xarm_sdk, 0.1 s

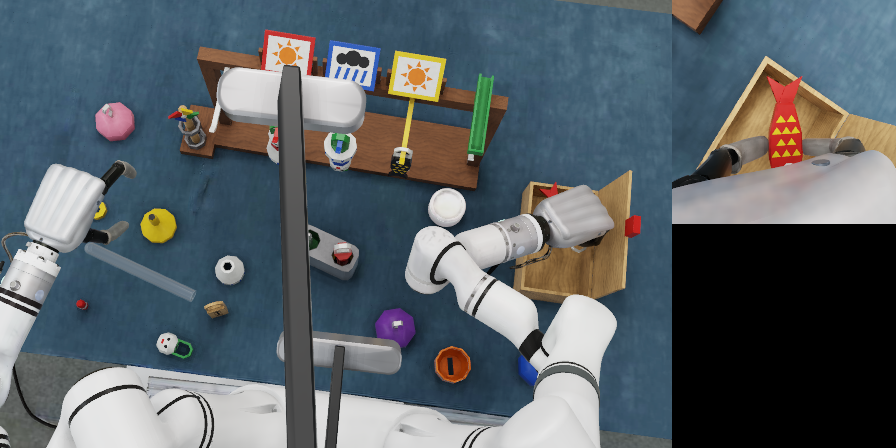R 383 -323 85, 27 -9 -96, 48 -85 21, 29, tips -2 93 126, -16 119 151, -14 79 81, -30 80 71, -46 83 61. L 298 327 240, 33 -59 -73, 87 -11 48, 62, tips 3 79 136, 19 135 150, 18 80 81, 34 81 71, 54 79 71. Camera -4 -1 1354, 26 3 -97, 11 -99 0
right.set_servo_cartesian([382.7, -322.6, 84.5, 167.4, -10.4, 31.9])
right.set_gripper_position(251)
right.move_thumb(-1.5, 93.3, 125.9)
right.move_index(-16.1, 118.5, 151.1)
right.move_middle(-13.9, 79.2, 80.9)
right.move_ring(-30.4, 79.8, 70.7)
right.move_little(-45.9, 83.0, 61.2)
left.set_servo_cartesian([297.6, 327.1, 239.7, 146.6, 28.5, 65.1])
left.set_gripper_position(556)
left.move_thumb(2.9, 78.8, 136.1)
left.move_index(18.7, 135.2, 150.1)
left.move_middle(17.9, 79.8, 81.5)
left.move_ring(33.5, 80.8, 70.6)
left.move_little(54.4, 79.1, 70.8)

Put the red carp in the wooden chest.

right.set_servo_cartesian([377.4, -326.9, 85.3, 168.4, -9.8, 29.7])
right.set_gripper_position(0)
right.move_thumb(-1.6, 93.2, 126.0)
right.move_index(-16.1, 118.3, 151.0)
left.set_gripper_position(542)
left.move_thumb(2.9, 78.6, 136.2)
left.move_index(18.6, 135.8, 150.2)
